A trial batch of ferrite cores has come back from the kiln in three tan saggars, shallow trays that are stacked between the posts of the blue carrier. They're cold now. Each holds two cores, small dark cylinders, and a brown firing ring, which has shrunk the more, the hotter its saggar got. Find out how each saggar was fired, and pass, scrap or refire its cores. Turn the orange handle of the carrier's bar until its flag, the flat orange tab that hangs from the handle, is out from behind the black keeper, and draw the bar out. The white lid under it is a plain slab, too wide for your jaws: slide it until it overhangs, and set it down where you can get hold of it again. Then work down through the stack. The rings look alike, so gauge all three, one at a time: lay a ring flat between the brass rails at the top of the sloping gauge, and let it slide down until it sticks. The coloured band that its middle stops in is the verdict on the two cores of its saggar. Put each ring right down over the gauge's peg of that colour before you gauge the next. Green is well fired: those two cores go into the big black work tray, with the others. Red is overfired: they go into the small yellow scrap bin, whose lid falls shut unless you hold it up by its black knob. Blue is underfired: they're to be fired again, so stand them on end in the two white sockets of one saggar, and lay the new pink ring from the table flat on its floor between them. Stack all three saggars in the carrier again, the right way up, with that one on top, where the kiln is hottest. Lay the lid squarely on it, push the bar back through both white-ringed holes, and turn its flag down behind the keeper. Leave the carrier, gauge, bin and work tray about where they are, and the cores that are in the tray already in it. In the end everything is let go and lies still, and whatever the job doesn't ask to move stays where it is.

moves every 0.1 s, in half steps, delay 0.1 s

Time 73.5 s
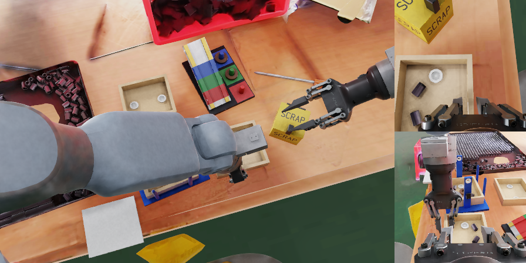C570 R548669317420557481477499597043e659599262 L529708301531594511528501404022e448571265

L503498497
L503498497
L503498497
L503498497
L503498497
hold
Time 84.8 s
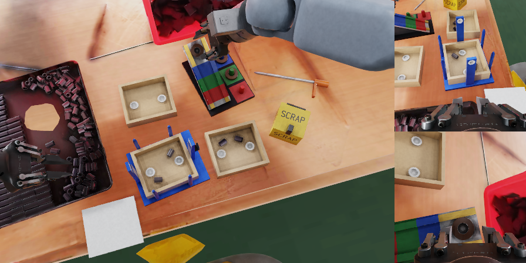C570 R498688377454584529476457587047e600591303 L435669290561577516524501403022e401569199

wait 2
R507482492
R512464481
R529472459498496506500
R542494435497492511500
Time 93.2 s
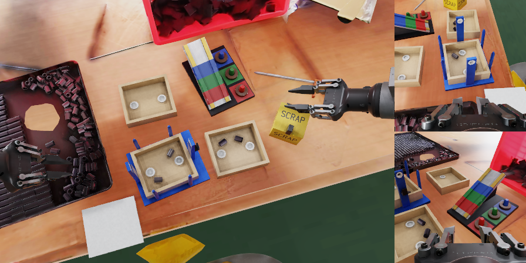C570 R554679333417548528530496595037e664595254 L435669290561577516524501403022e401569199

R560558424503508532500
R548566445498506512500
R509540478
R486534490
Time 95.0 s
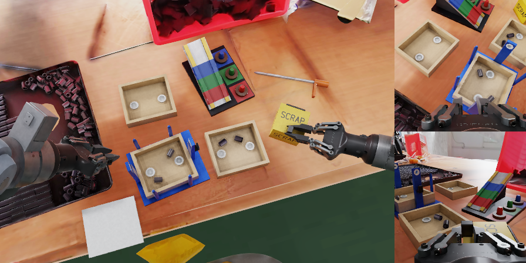C570 R554693322410527534535500594018e662603255 L460672300534588534585486450022e404563203

R499498502500500500483e503506490 L607536505486426504500e549450615
R499498502500500500483e505508489 L605552506489420503500e565458645
L578584496491418503500e561500650
L559600491494422500500e551554643
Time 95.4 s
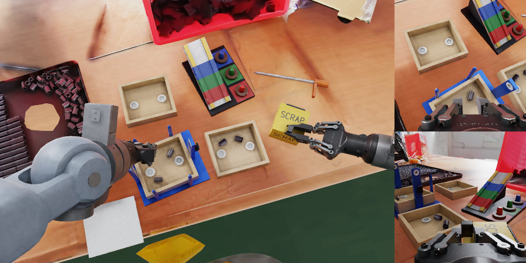C570 R554693322410528534535500594018e663603254 L477679305512590543599486502022e411562222

L538592493497440497500
L525572507503452497500
L511550514504464499500e507582546
L508536509502476499500e494580521
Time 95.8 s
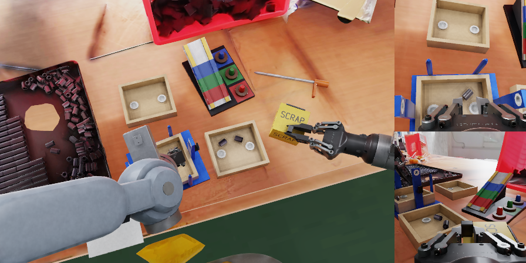C570 R554693322410528534535500594018e663604254 L482695305496589545591485538022e417572241

L504518507501488498500
L503506503
hold
hold
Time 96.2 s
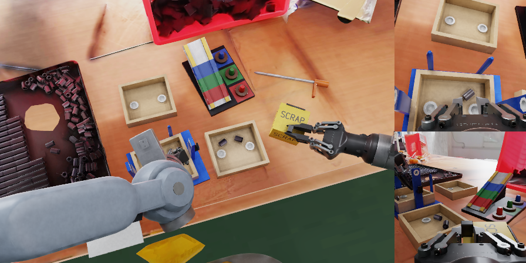C570 R554693322410528534535500594018e663603254 L482697306494589545589484543022e417580243

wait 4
R501490504484500506490
R502480507467500511490
R506470514453500517490
R509464519441500522490
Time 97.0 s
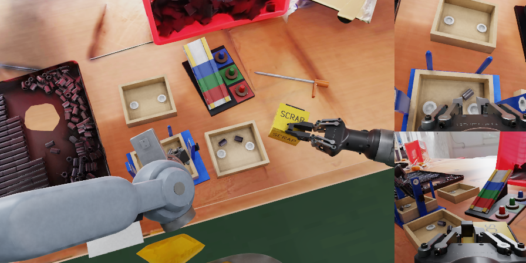C570 R554689323408527527534523591018e662603255 L482697306494589545589484543022e417580243

R511466526437500523490
R512468531437500523490
R513474533439500521490
R514478536442500520490e486528519
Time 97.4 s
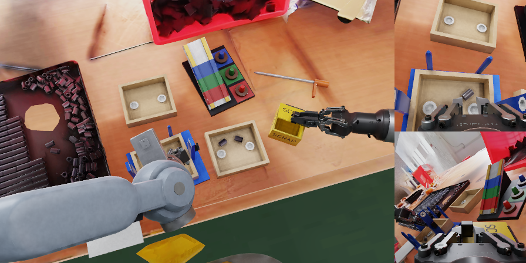C570 R556682327403520516525568569018e661605258 L482697306494589545589484543022e417580243

R515486534451502517490e487528517
R514490531458502515490
R511496520470500510490
R507498517479500506490
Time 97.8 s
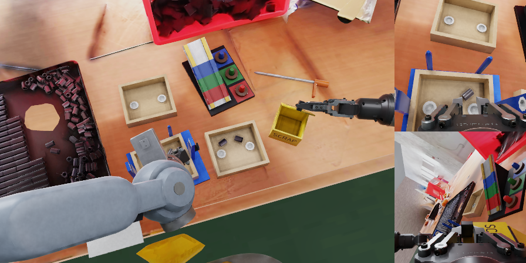C570 R558679332401513510517588545018e658608261 L482697306494589545589484543022e417580243

R505500510491502503490
R501502504
hold
hold
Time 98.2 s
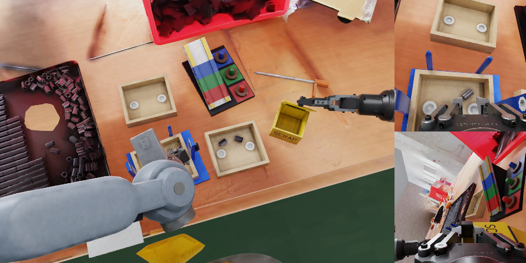C570 R558678333401512511516589542018e657609262 L482697306494589545589484543022e417579243

hold
L498500499488512498500
L496498499473524498500
L486490512468536503500e488500486
L483490514463546504500e498508499
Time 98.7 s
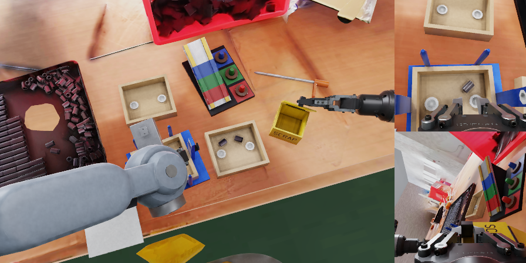C570 R558678333401512511516590542018e657609262 L483697304501596529596490528022e417578242

L479494513476554503500
L480494517491560502500
L483498509508558494500
L481502507523552486500
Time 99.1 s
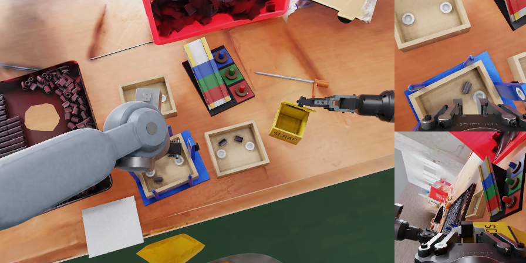C570 R558678333401512511516590542018e657609262 L481696308511597519599492486022e414578238

L489506495522540482500e459502435
L503508490518532480500e475488453
L499502498517522486500
L495506496512514489500
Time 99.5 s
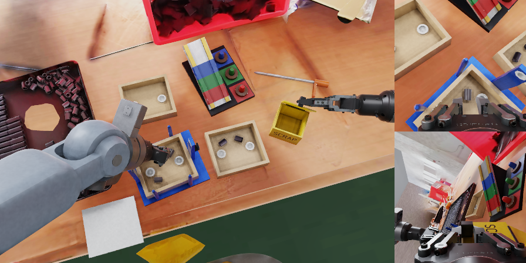C570 R558678333401512511516590542018e657609262 L479696308528591529590485460022e408579229

L501504496504508493500e500488494
L497504495e505484504
L498498501
hold
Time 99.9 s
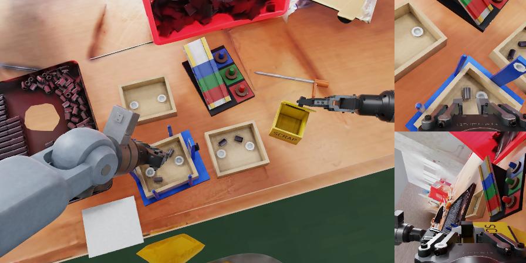C570 R558678333401512511516590542018e657609262 L480697307532590530588483456022e407579228

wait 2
L506520508502500501500
L512540514502502501500
L512544510
L507534511e522498538
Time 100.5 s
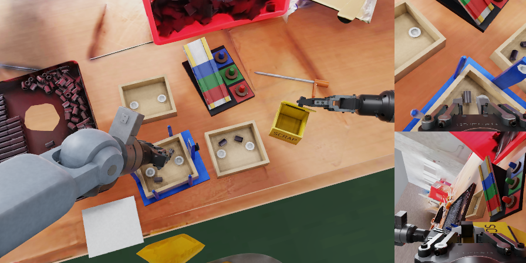C570 R558678333401512511516590542018e657609262 L482702309532590530588483456022e409580231

L504518507500500500477e517490526
L498506501499500502477
L497500503500500500486
L498500499500500500488
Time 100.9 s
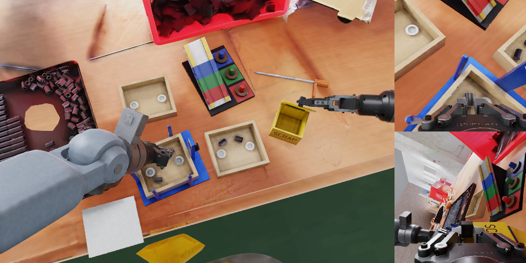C570 R558678333401512511516590542018e657609262 L483704310533590530588483456012e411580235

L498502499500500500488
L498502499499500502488
hold
hold
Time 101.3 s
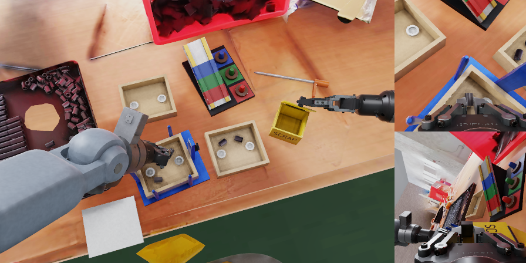C570 R558678333401512511516590542018e657609262 L482705310532590530588484456012e411579234

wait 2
L500466500502502499490
L500432500
L501390502509504498490
L506366502513506500490e493424441
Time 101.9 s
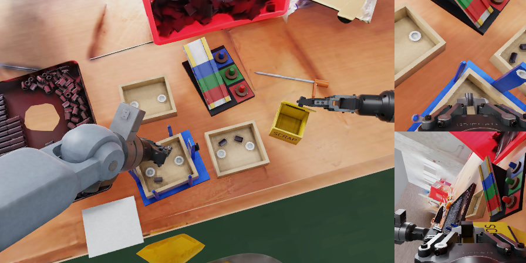C570 R558678333401512511516590542018e657609262 L482693310532589531588484454012e410573230

L522366504513506500490e504418453
L534380504511506499490
L573422507511506499490
L610450516513506500490e548456550
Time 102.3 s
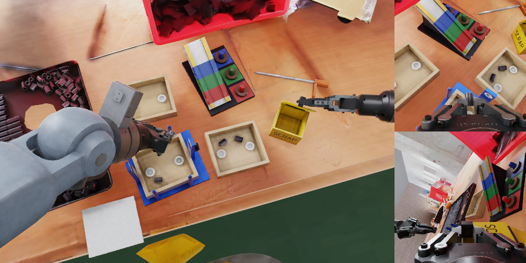C570 R558678333401512511516590542018e657609262 L487672312533587537586488451012e411562224

L638488514511508499490e566468585
L637508518513506500490
L638532514511506499490
L638542512509508498490
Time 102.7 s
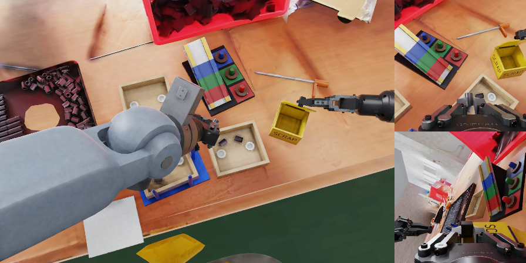C570 R558678333401512511516590542018e657609262 L516670316535583544584493447012e426559242

L635550518511506499490
L631552523511504499490
L627560523511506499490e581588585
L620564532511504499490e576606573
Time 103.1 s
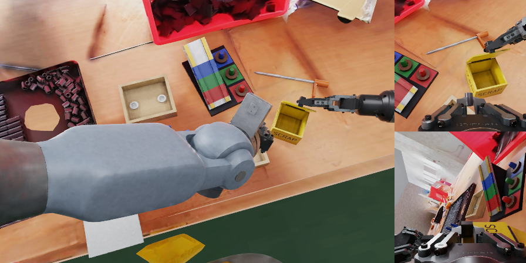C570 R558678333401512511516590542018e657609262 L543681320537579549582498442012e443569261

L595568537509502498490
L577562542509502498490
L544554547e529590521
L528552540e510594509
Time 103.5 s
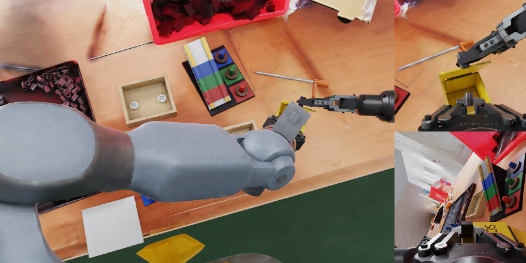C570 R558678333401512511516590542018e657609262 L559694327538576552580501440012e455586270

L519542535
L518532530
L511516518500500500514e504536499
L500506506500500500507e493526496
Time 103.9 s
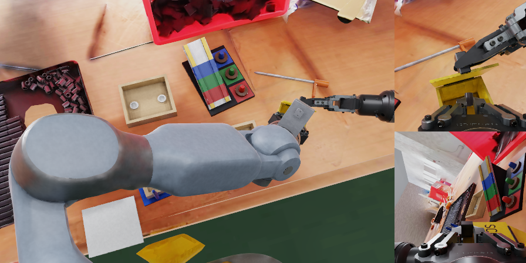C570 R558678333401512511516590542018e657609262 L562701332538576552580501440013e458596271

L499498502501498498505
L501498502
hold
hold
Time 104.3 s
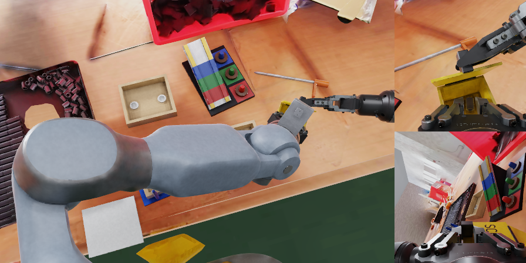C570 R558678333401512511516590542018e657609262 L562700332538576553581501441019e456598271

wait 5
L489480486
L479460473
L466442461
L461438451e430486470
L431440439495498503500e407486455
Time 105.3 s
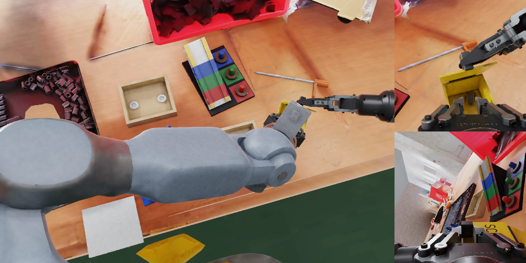C570 R558678333401512511516590542018e657609262 L555690327537576554581502442019e447593267

L409444429489494501500
L391452432480482504500
L385458436474472509500
L384462442474468511500
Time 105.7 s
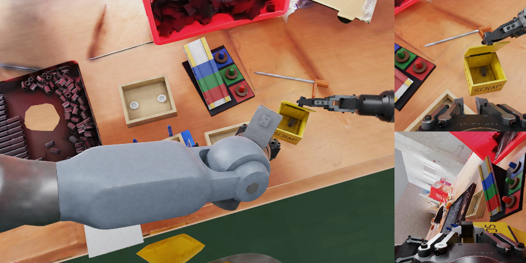C570 R558678333401512511516590542018e657609262 L533682313527584547589497454019e430587257

L379468445474468511500
L378474449476466511505
L375478450478464512505
L376490448479464515507
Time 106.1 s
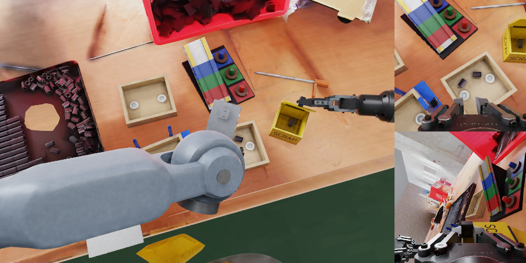C570 R558678333401512511516590542018e657609262 L508677302509593535598498478023e420579246

L374504445478464516500
L384536448481464515500
L392560455485466514500
L421580464489482509500
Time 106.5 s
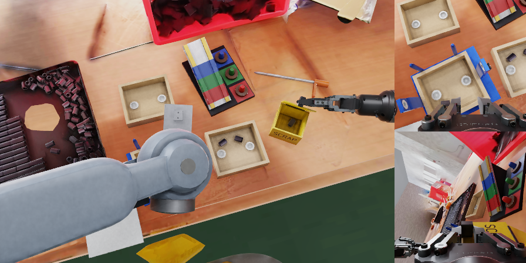C570 R558678333401512511516590542018e657609262 L484682293491597523600508503027e414578239

L446582479495494503500
L469566491
L481550494
L491524502
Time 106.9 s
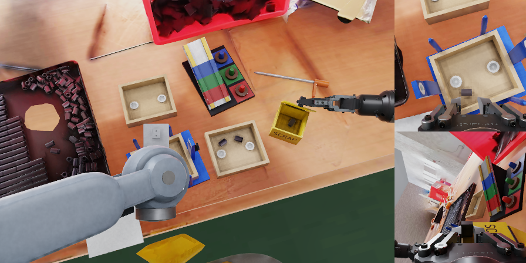C570 R558678333401512511516590542018e657609262 L477694291490597521599509506027e412583236

L494510498
hold
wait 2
L497522503
L495544509498498501500
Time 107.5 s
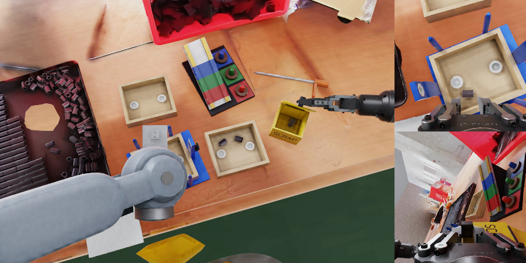C570 R558678333401512511516590542018e657609262 L476697291490597521599509506027e412585237

L494548507
L496538507
L497520503500500500473
L498508499500500500473
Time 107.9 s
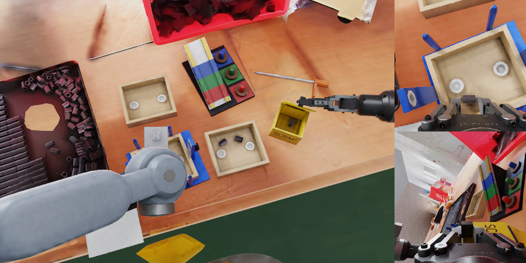C570 R558678333401512511516590542018e657609262 L475704292489597520599510507023e413588239

L500500500500500500481
L500500500500500500481
L500500500500500500481
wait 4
L504468501502504499490
L506434502503506497490
L535400515509516492490
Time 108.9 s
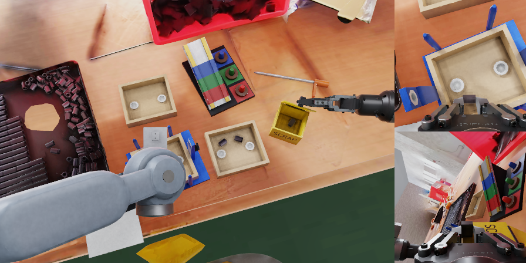C570 R558678333401512511516590542018e657609262 L475701292490597520599509505020e413586238

L560386524512524489490
L585388530514526488490
L594398535516526490490
L610418537516526490490
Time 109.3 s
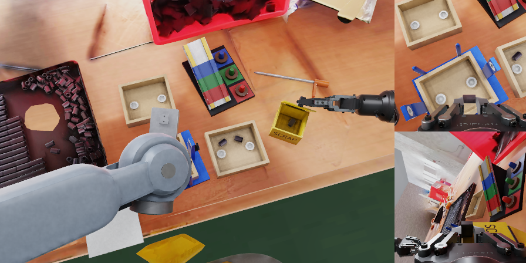C570 R558678333401512511516590542018e657609262 L487680297500596528600503491020e413578236

L617430541516526490490
L624456546516526490490
L627472551517524491490
L628504547516524490490
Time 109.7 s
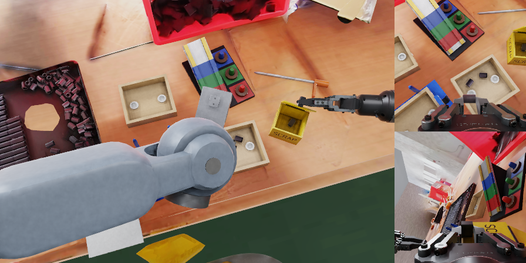C570 R558678333401512511516590542018e657609262 L515668307514591539595498470020e423575247

L628524547516524490490e573520570
L618550544517522493490e574534568
L610564544518522495490
L601582539516520494490
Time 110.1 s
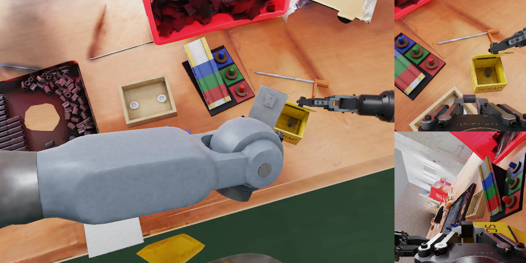C570 R558678333401512511516590542018e657609262 L541675317527584547588497453020e437581260

L596586543517520493490
L572584545514516496490
L551576545511512497490e537582517
L535560544507506498490e526572510
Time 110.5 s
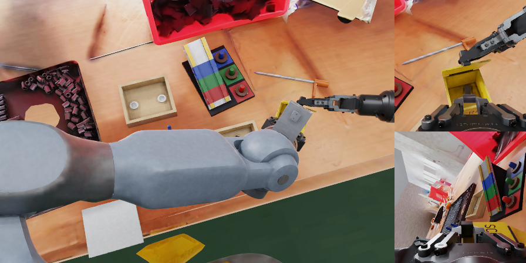C570 R558678333401512511516590542018e657609262 L557691326537577552581501441020e448594268

L525554535
L520538531
L513536527
L506520514502500501514
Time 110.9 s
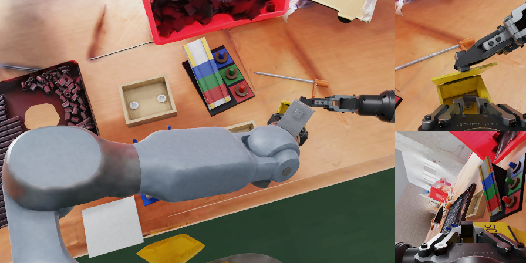C570 R558678333401512511516590542018e657609262 L562700331538577552581500441020e453603270

L502506507502500501507
L502500501500500500505
L500500500
hold
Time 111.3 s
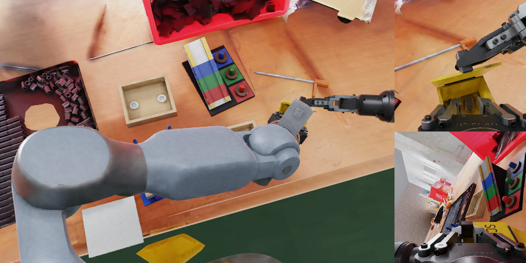C570 R558678333401512511516590542018e657609262 L562701332538576553581501441026e455604270

hold
hold
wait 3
L492480485
L481460471
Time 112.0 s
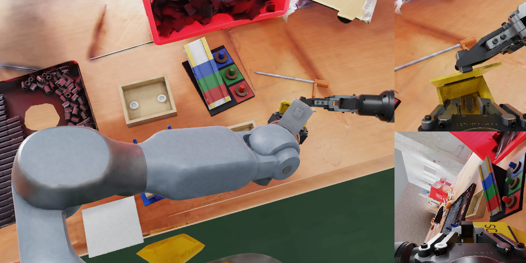C570 R558678333401512511516590542018e657609262 L561700331537577552581500441026e452602269

L466440461500506500500
L458432452500510500500
L426428448500514500500e402450450
L407428443498520501500e386440428
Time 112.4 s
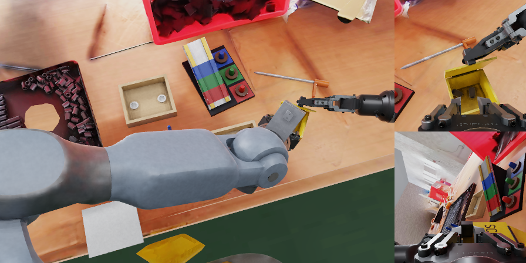C570 R558678333401512511516590542018e657609262 L551687323540577550577500436026e439593262

R497504491516500494490 L383438452499520502500
R493510481533500487490 L379446457499520502500
R492516470548500481490 L368462458498518501500
R489520466557500477490 L369462465499520502500e421434387
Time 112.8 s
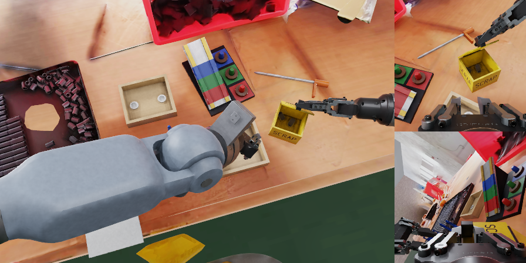C570 R557681331403518514523576561018e659607259 L526676314547578542567500426026e418582243

R488526463561500479490 L367472464499518502500e436440385
R489530466561500479490 L364476467501518502500
R490530470556500479490 L362486467500518500500
R491530474554500479490 L361490471500516500500
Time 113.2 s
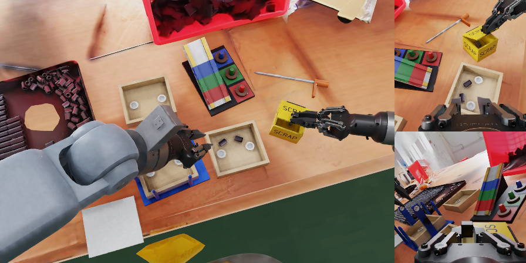C570 R555687325406525524532537587018e662604255 L499672306552578534555500416026e405574220

R495528482545500482490 L357492474500516500500
R498524487535500488490 L358490472502516501500
R498518491526500491490e503512489 L355488475502516501500
R498512493519500493490e503512489 L357486474500516500500
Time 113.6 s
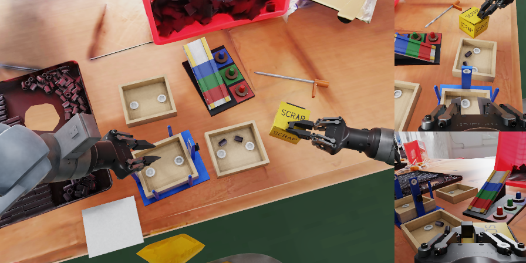C570 R554692323409527532535507593018e663604253 L472670298557578526542499409026e400575202

R500506494509500497515 L357482476502516501500
R501502496502500499515 L357480476502516499500
R500498500500500500513 L372486480502512499500
R501496502 L388496485502510501500
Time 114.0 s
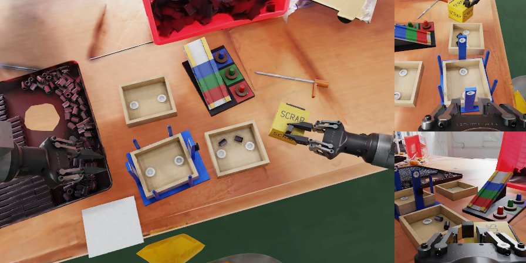C570 R554693322410528533535503594029e663606252 L449667292561577519531499405026e398577194

R501496502 L424510488502508501500
R501496502 L448524493500506500500
R501496502 L475520494
R501496502 L487508500
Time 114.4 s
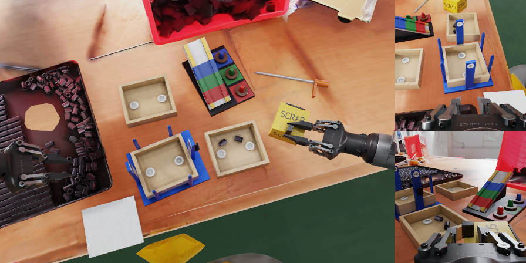C570 R554693322410528533535503594031e663606252 L436668290562577516525500403026e398578194

R501496502
R501498502
R499498502
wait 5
R525490493
R551482484
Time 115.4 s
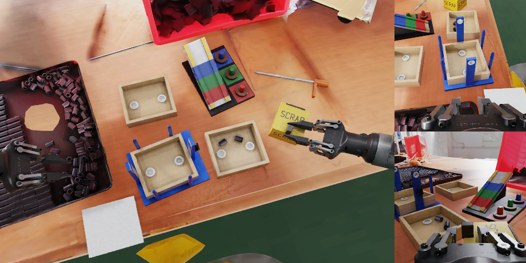C570 R555692322409527533535503594031e664604250 L435669290562577516525500403026e398578195

R542470479497500495500
R514460475497500491500
R451450483490498470500
R410458494485496452500
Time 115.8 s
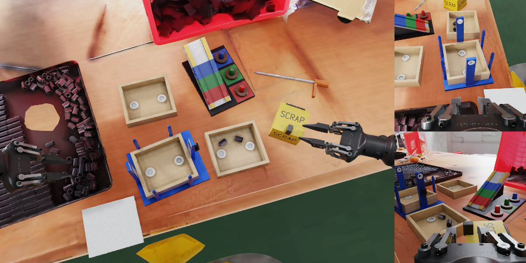C570 R561689318415541532537504593031e667598246 L435669290562577516525500403026e398578195

R412448494495494469500
R415498491492492464495
R414558493483494445495
R400552499489492455491
